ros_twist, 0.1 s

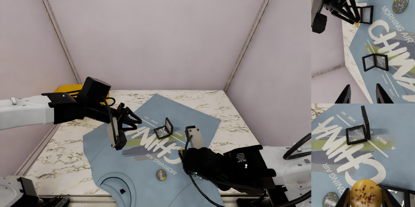R 165 -124 102, 72 29 -63, 25 -96 -15, 42. L 230 70 191, 10 -82 -56, -8 55 -83, 35. Camera -86 -1 561, 77 -1 -64, 0 -100 1

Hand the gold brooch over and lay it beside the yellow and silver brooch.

right_twist: {linear: {x: 0.036, y: 0.037, z: 0.014}, angular: {x: 0.17, y: -0.15, z: 0.65}}
right_gripper: {position: 0.039}
left_twist: {linear: {x: 0.000, y: 0.000, z: 0.000}, angular: {x: 0.00, y: 0.00, z: 0.00}}
left_gripper: {position: 0.034}
